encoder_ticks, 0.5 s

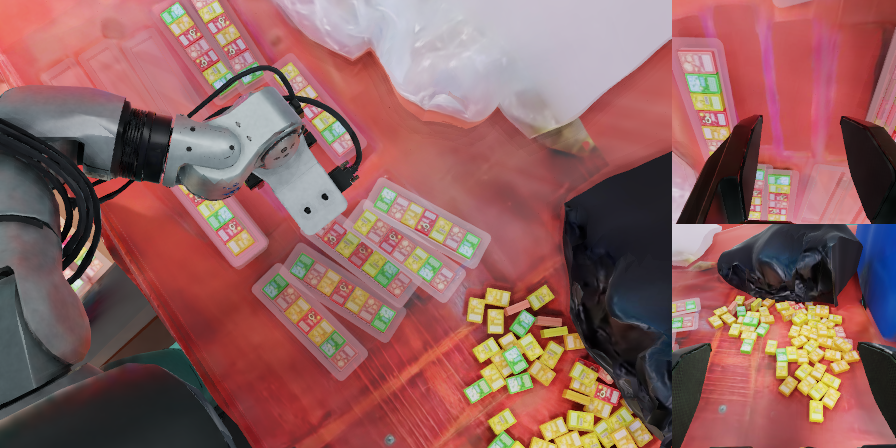R joints 46 -16 12 -47 4 1 6, 166 -139 171, 93 18 -32, 19 -98 2, 82. L joints -33 63 -41 -12 23 48 -72, 226 242 61, 2 7 -100, -99 -14 -3, 44. Camera 165 7 933, 10 17 -98, 87 -50 0
2570,1867,2183,1517,2089,2055,2111,82,1675,2769,1583,1907,2314,2591,1232,44

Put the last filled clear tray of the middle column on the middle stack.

2570,1867,2183,1517,2089,2055,2111,82,1502,2680,1528,2276,2323,2383,1241,45
